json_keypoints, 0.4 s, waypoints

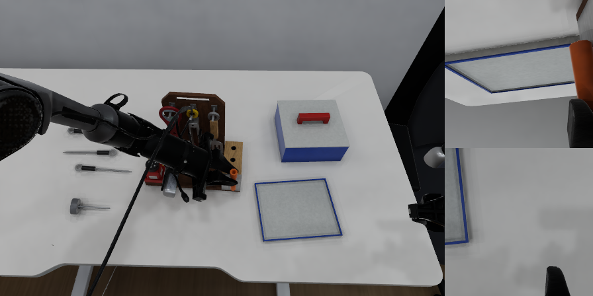R 206 -353 157, 33 0 -94, -1 -100 0, 36. L 313 -20 76, -1 -78 -62, 100 -6 6, 19. Camera 9 -10 634, 56 1 -83, 2 -100 0
{"right": {"points": [165.6, -352.3, 270.5, 206.0, -324.7, 157.5, 205.4, -380.5, 157.3]}, "left": {"points": [314.9, 74.4, 150.8, 332.6, -20.8, 77.2, 293.6, -18.3, 75.0]}}

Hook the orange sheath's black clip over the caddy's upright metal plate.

{"right": {"points": [165.5, -352.3, 270.3, 205.8, -324.0, 157.3, 205.1, -380.9, 157.1]}, "left": {"points": [314.8, 78.3, 147.1, 324.1, -14.9, 71.4, 304.1, -13.9, 70.3]}}
